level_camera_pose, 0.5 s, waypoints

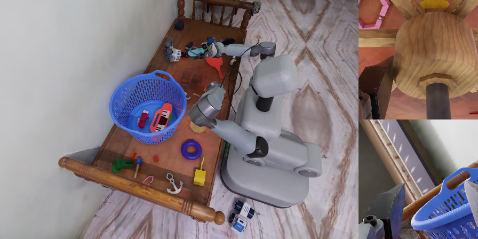R 126 845 984, -61 -29 -73, -75 51 42, 45. L 189 1067 825, -8 85 53, -89 18 -42, 57. Camera 1180, 0 86 51, 100 0 0
R531711496439471427425551542045 L547767456492585553411518458057

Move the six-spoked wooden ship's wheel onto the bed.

R531711496439471427425551542046 L546774454484586549408504462017
